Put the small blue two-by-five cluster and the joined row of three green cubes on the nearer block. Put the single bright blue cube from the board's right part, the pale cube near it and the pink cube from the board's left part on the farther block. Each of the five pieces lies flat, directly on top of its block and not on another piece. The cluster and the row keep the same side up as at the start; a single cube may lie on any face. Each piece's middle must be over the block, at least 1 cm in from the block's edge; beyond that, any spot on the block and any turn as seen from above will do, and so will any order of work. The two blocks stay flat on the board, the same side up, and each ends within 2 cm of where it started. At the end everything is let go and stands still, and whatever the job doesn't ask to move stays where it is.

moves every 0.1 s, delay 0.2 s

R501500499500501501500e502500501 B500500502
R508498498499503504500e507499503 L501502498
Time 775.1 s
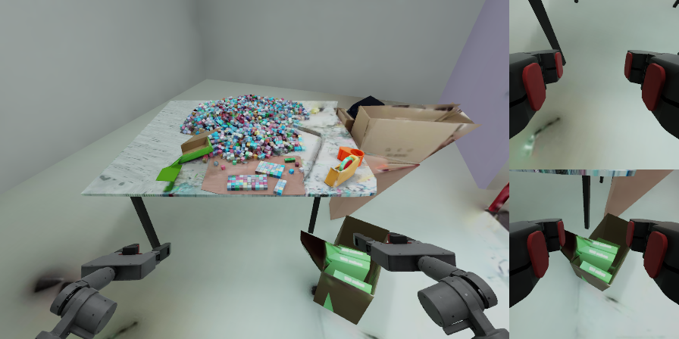C537 R612690397505566575600495497106e616635247 L396708400498567575600503500106e391636248 E500537

R513499494497506508500e513497506 L501502498
R517500489495509511500e519495508
R518500484493511513500e525493509
R518499478491513515500e529490510
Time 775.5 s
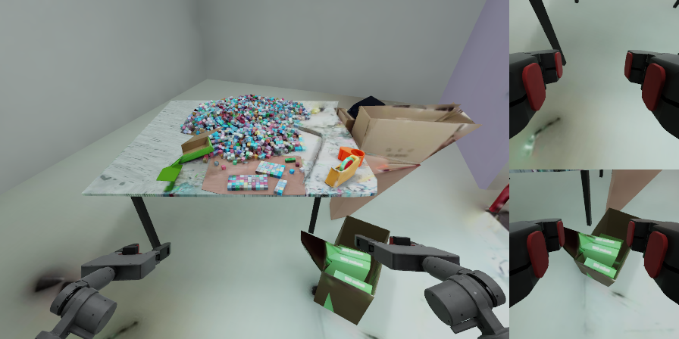C538 R615692388503569573600504492106e620635241 L397709393498567575600503500106e392637242 E500537

R517497472490514517500e533488509
R515496464488515517500e536485508
R512493457486515516500e538482508
R511490451485515515500e538479507
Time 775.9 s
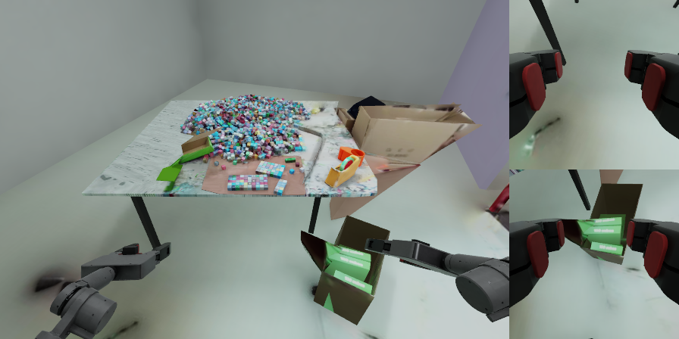C538 R621692374498581559590527467106e634630245 L397709393498567575600503500106e392637242 E500537

R511488443484514513500e538477504
R510486437484513510500e536475502
R514484431483513507500e535473501
R517483428482512504500e532472501
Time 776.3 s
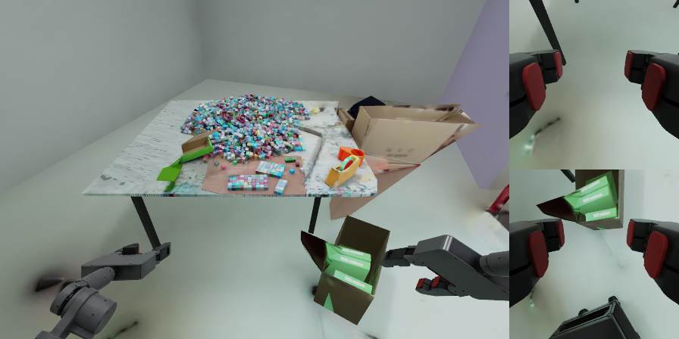C538 R624689349491592539575532442106e649620247 L397709393498567575600503500106e392637242 E500537

R519482429483511501500e528473500
R521481431485510499500e525474497
R523481435486509497500e521476496
R523482444488508496500e517479497
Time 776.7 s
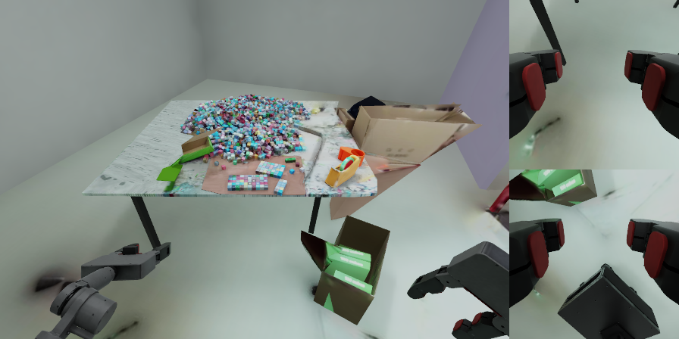C538 R630683321492598518564519425106e660611247 L397709393498567575600503500106e392637242 E500537

R521484454491506496500e513483496
R517487467494504496500e510487497
R511491483497503498500e506492499
R505496496e502496501
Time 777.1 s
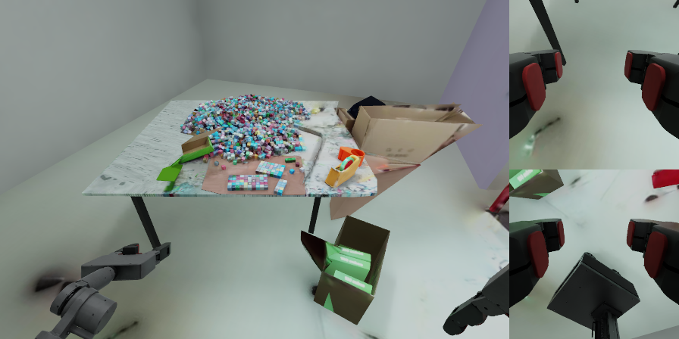C538 R639677298498600501556502417106e667603245 L397709393498567575600503500106e392637242 E500537

R502498502
R501498504
R501498504
R501498504
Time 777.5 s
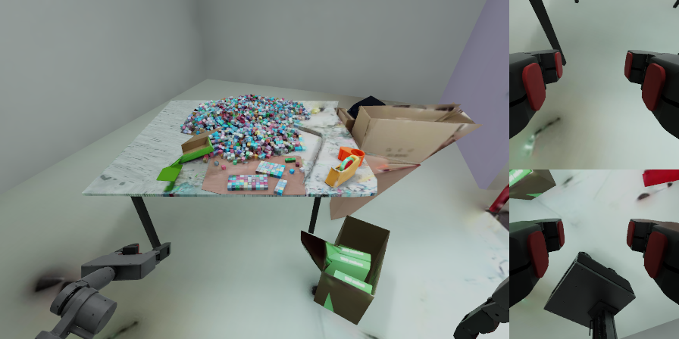C537 R640674300499600499555500417106e667600250 L396708400498567575600503500106e391636248 E500537

R501498503
R501499502
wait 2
B505500504
B510500507
B515501510
B518501512
B520501513
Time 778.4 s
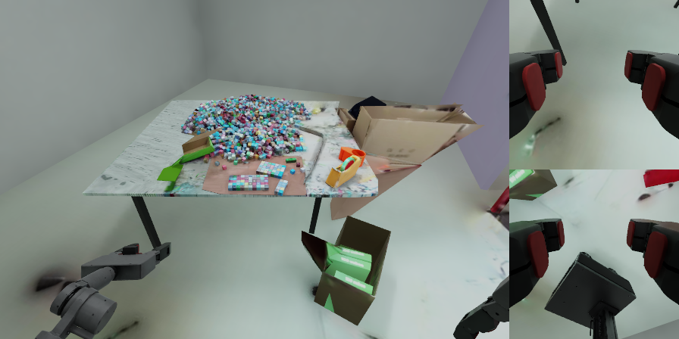C537 R637677292499600499555500416106e664603242 L394711392498567575600503499106e388639241 E500537

B520501514
B520501514
B520501514
B520502514
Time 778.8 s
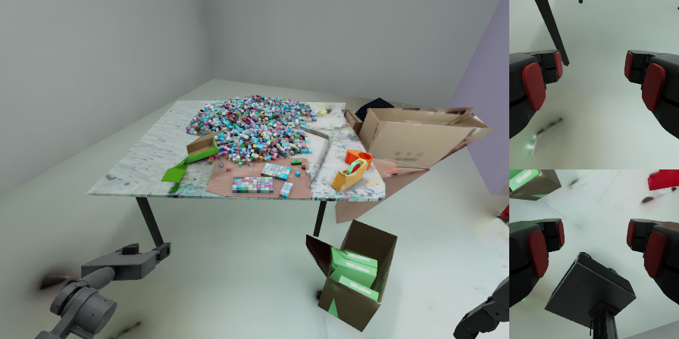C537 R640677301499600499555500417106e668603250 L395711398498567575600503500106e392640247 E500537

B520502514
B520502514
B520502514
B520502514
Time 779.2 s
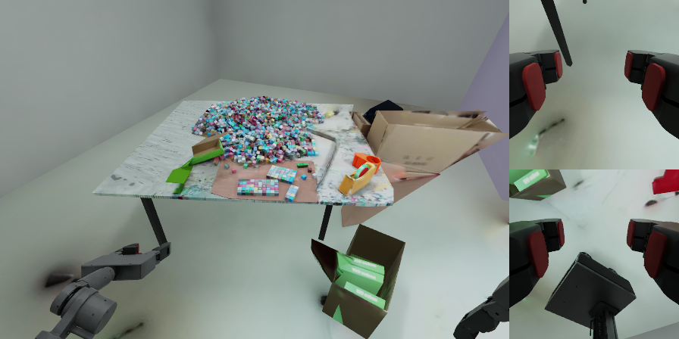C537 R639673298499600499555500417106e667599248 L395707396498567575600503500106e390635245 E500537

B520502514
B520502514
B520502515
B521502515
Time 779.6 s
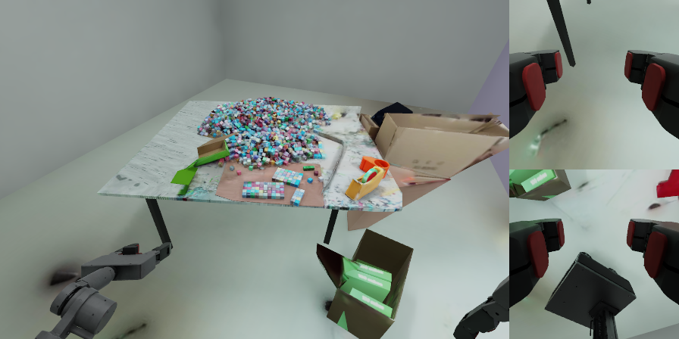C538 R638675298499600499555500417106e666602248 L394710395498567575600503500106e390638244 E500537

B521502515
B521502514
B520501514
B520501514
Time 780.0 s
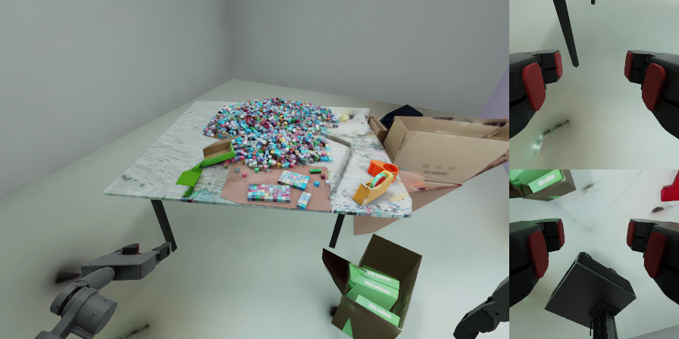C538 R637677297499600499554500416106e664603247 L394711398498567575600503499106e388640246 E500537

B520501514
B520502514
B520502514
B521502514
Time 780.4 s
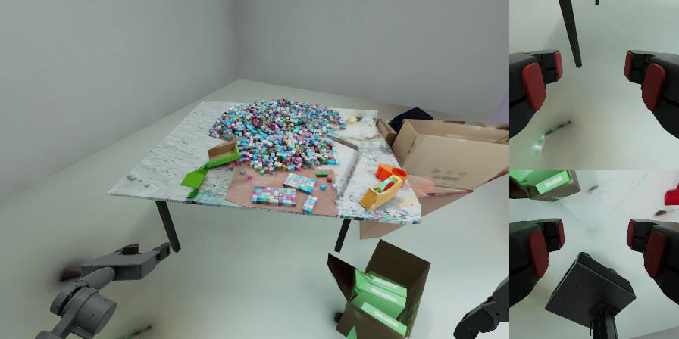C537 R639675295499600499554500416106e666602245 L395710396498567575600503499106e390638244 E500537

B520502514
B521502514
B521502514
B521502514
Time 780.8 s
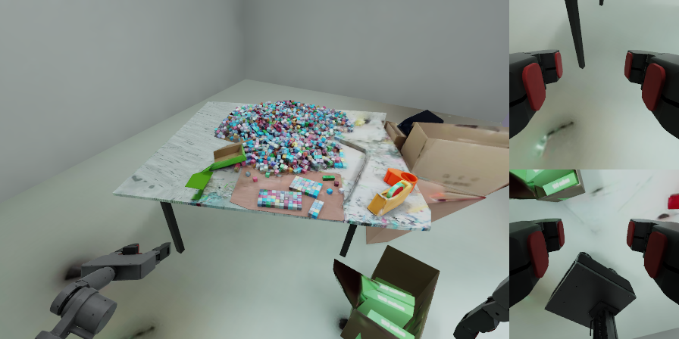C537 R640677298499600499555500416106e667603247 L396711397498567575600503499106e391639246 E500537

B520502514
B520502514
B520501514
B520501514
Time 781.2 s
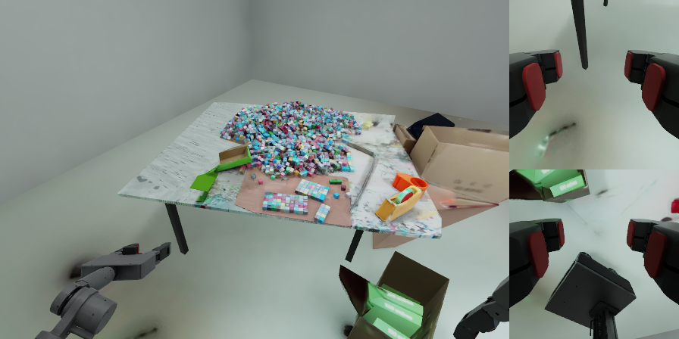C538 R637679293499600499555500416106e664605243 L393713392498567575600503500106e388641241 E500537

B521501514
B521502514
B521502514
B520502514
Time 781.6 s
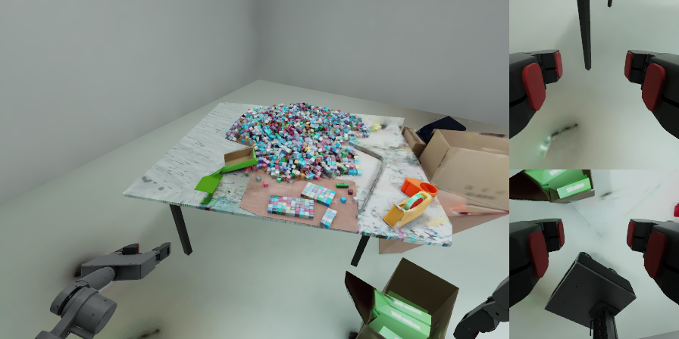C538 R637674296499600499555500417106e665600246 L393708395498567575600503500106e389636243 E500537

B520502514
B520502514
B520502515
B520501514
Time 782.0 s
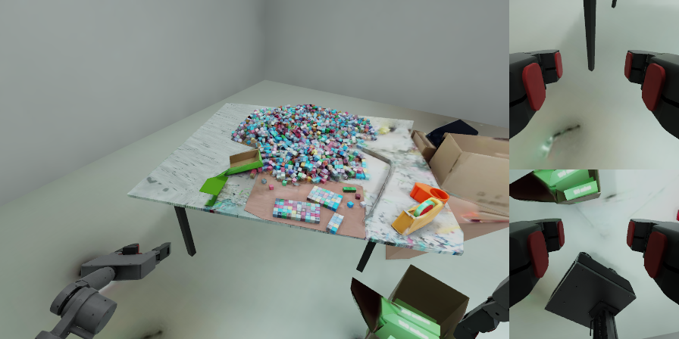C537 R638673298499600499555500416106e666600247 L395708398498567575600503499106e390636246 E500537

B520501514
B520501514
B521502514
B521502514
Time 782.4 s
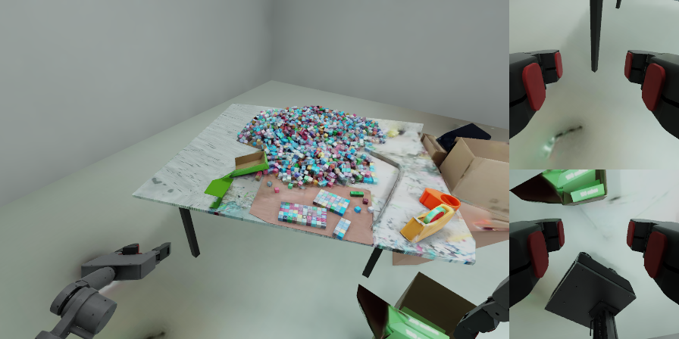C537 R637676294499600499554500416106e664603244 L394711396499567575600503499106e388639245 E500537

B521502514
B521502514
B520501514
B520501514
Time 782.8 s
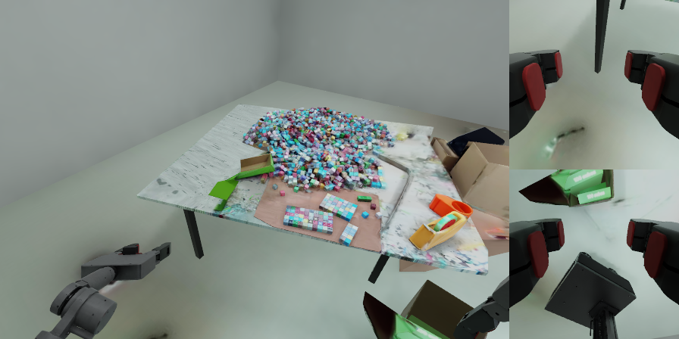C537 R638673299499600499556500417106e666600249 L393708396497567575600503501106e390636245 E500537

B520501514
B520502514
B521502514
B521502515
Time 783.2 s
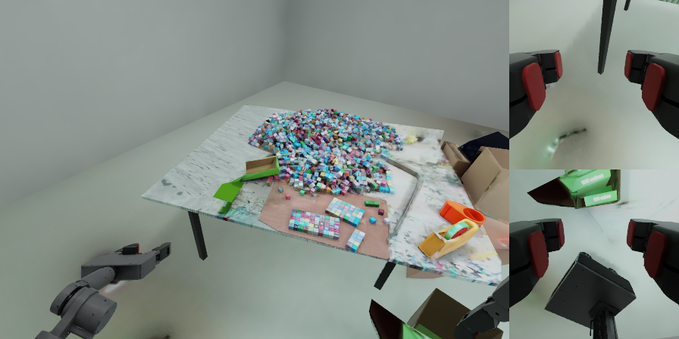C537 R637675295499600499555500416106e664601245 L394709395498567575600503499106e388637244 E500537

B521502514
B521501514
B520501514
B520501514
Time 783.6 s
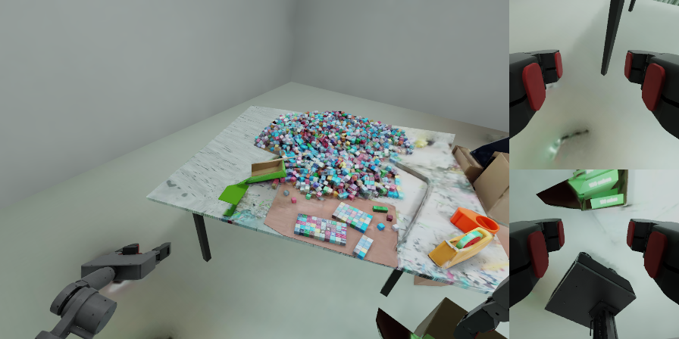C537 R640675293499600499555500417106e668602243 L396710392498567575600503500106e392638240 E500537

B520501514
B520502514
B521502514
B521502514
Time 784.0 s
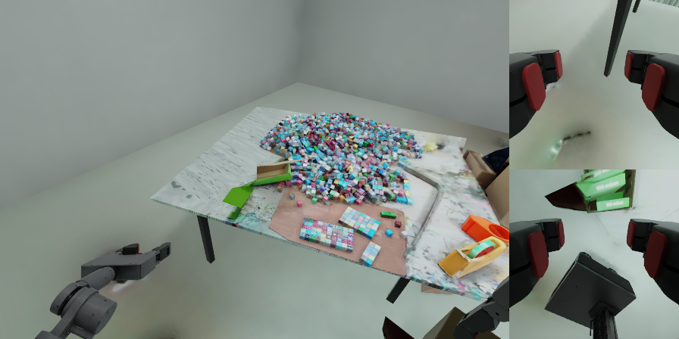C537 R640675297499600499555500416106e668601247 L396709396498567575600503500106e392637244 E500537

B521501514
B521501514
B520501514
B520501514
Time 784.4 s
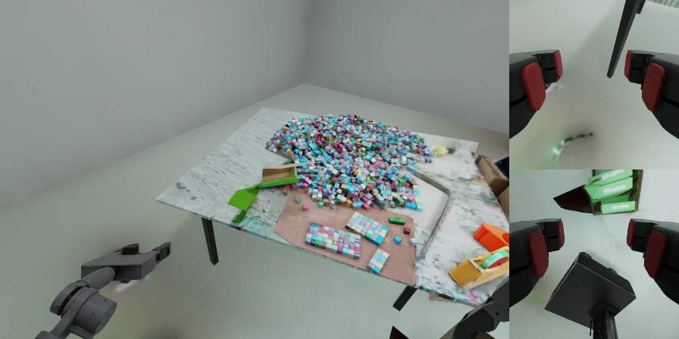C538 R637677296499600499555500416106e664603246 L393711395498567575600503500106e388639244 E500537

B520502514
B520502515
B521502515
B521501515
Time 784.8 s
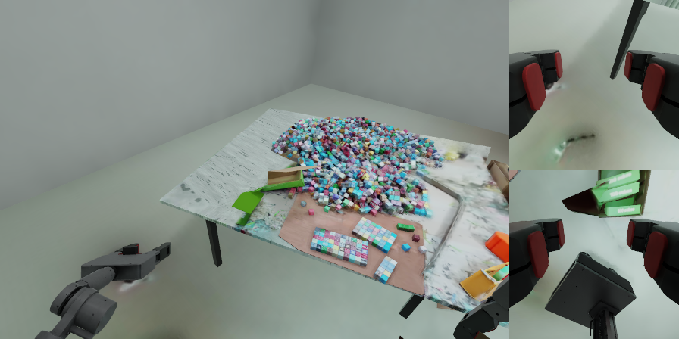C537 R641672296499600499556500417106e669599247 L396707392497567575600503501106e393635241 E500537

B521501514
B521501514
B521501514
B521501514
